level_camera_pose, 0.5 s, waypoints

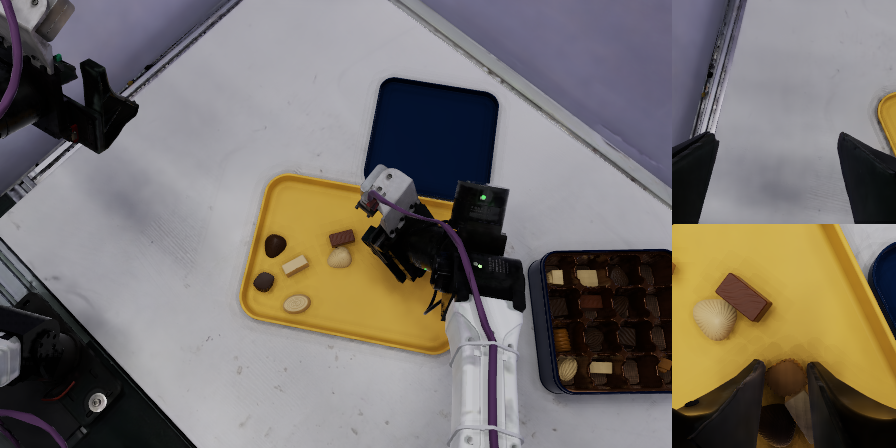R 55 734 192, -60 65 46, 61 2 79, 30. L -282 539 324, 44 51 73, 86 0 -52, 86. Camera 762, -2 96 28, 100 2 0
R514684298440565546561502579030 L429635331544551573586500448086

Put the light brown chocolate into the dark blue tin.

R514673298440565547563502578019
